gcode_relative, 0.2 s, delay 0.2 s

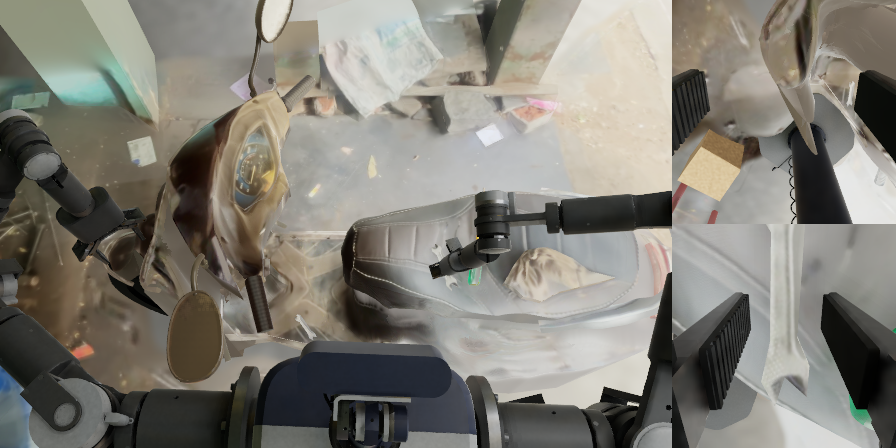R 387 -207 455, 22 5 -97, 31 -95 3, 40. L 345 482 625, 0 0 -100, 65 -76 0, 74. Camera -47 34 1623, 42 2 -91, 4 -100 0

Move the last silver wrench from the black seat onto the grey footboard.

T1 G91 G1 X0.5 Y-0.5 Z0.4 A0.0 B0.0 C0.0 S24.2
